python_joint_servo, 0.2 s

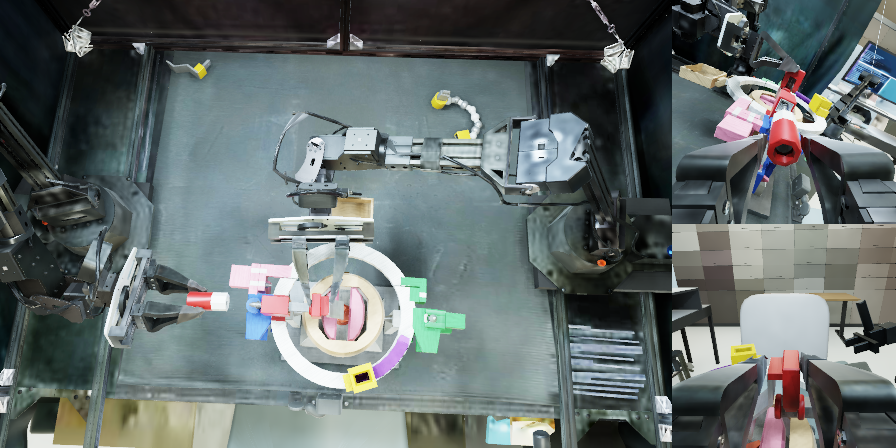R joints -8 32 -15 90 99 -108, -159 18 286, -100 -4 4, -4 100 -1, 24. L joints -74 -19 64 101 78 -161, -165 200 240, 0 -100 -1, -90 0 43, 27. Camera -254 -10 1008, 27 1 -96, 4 -100 0
right.servo_j([-0.137, 0.564, -0.256, 1.563, 1.737, -1.884])
right.gripper.move(0.024)
left.servo_j([-1.293, -0.339, 1.111, 1.763, 1.363, -2.812])
left.gripper.move(0.027)

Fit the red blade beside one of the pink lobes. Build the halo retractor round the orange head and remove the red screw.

right.servo_j([-0.137, 0.573, -0.252, 1.554, 1.742, -1.898])
right.gripper.move(0.000)
left.servo_j([-1.292, -0.323, 1.117, 1.770, 1.369, -2.807])
left.gripper.move(0.000)
